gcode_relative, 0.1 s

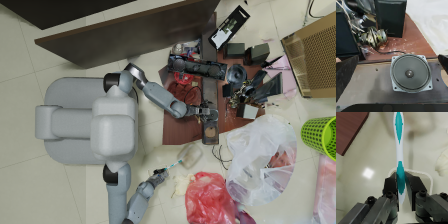R 240 -333 131, 40 21 -89, 53 -85 4, 12. L 560 76 217, 83 -3 -56, -4 -100 0, 101. Camera 203 107 2017, 3 -2 -100, 100 1 3

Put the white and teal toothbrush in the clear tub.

T1 G91 G1 X-3.8 Y-5.1 Z-1.3 A0.8 B-0.8 C-1.6 S0.0
T2 G91 G1 X0.8 Y-1.0 Z-3.9 A0.3 B0.3 C-0.1 S101.4
